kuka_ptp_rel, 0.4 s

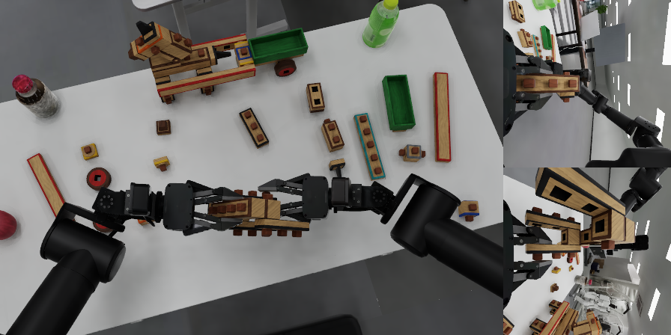R joints -20 -40 54 -86 -30 -17 31, 423 -28 149, 29 94 -19, 96 -27 11, 28. L joints -46 40 -78 -71 57 -31 -69, 398 35 232, -28 -96 -4, -96 28 -10, 31. Camera 239 46 1045, 27 -7 -96, -25 -97 0

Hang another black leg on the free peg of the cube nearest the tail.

R: PTP_REL {A1 1.13, A2 -2.98, A3 -0.66, A4 -1.61, A5 -1.16, A6 -0.94, A7 0.55}
R: GRIP(45.2)
L: PTP_REL {A1 0.12, A2 0.41, A3 0.08, A4 -0.28, A5 -0.33, A6 -0.48, A7 0.77}
L: GRIP(0.0)
